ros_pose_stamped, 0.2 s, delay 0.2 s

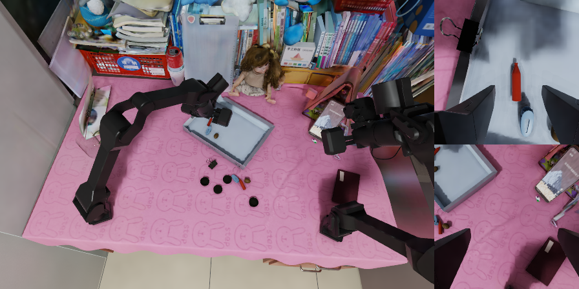R 183 -322 282, 47 16 -87, 31 -95 -1, 86. L 392 51 48, 34 -12 -93, -31 -95 1, 45. Camera -183 -1 830, 50 1 -87, 6 -100 2
right_pose: {position: {x: 0.1827, y: -0.3216, z: 0.2823}, orientation: {x: -0.954, y: -0.152, z: -0.253, w: 0.046}}
right_gripper: {position: 0.0859}
left_pose: {position: {x: 0.3924, y: 0.0509, z: 0.0481}, orientation: {x: 0.971, y: -0.155, z: 0.178, w: 0.031}}
left_gripper: {position: 0.0446}

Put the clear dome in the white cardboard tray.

right_pose: {position: {x: 0.1825, y: -0.3215, z: 0.2822}, orientation: {x: -0.954, y: -0.152, z: -0.253, w: 0.046}}
left_pose: {position: {x: 0.3192, y: -0.0058, z: 0.0553}, orientation: {x: 0.967, y: -0.206, z: 0.147, w: 0.038}}
